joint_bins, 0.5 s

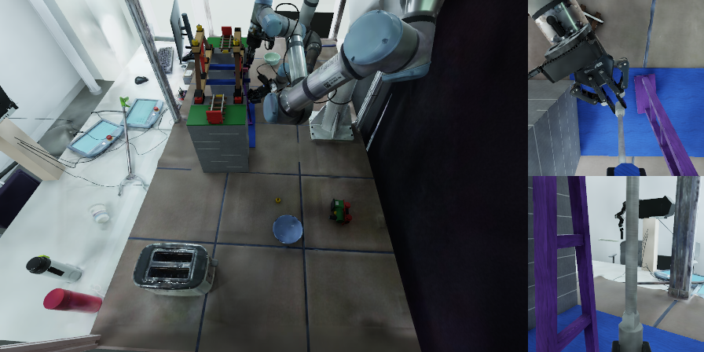R joints 20 -55 90 -198 -52 206, 549 -72 113, 82 54 -19, 55 -84 0, 20. L joints -36 -162 -90 -65 -99 -251, 519 -67 350, 28 1 -96, -7 100 -2, 20. Camera 384 1118 1019, 2 -57 -82, -100 -5 1

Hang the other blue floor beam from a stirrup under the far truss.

130 128 140 115 126 129 0 128 128 128 128 128 128 0
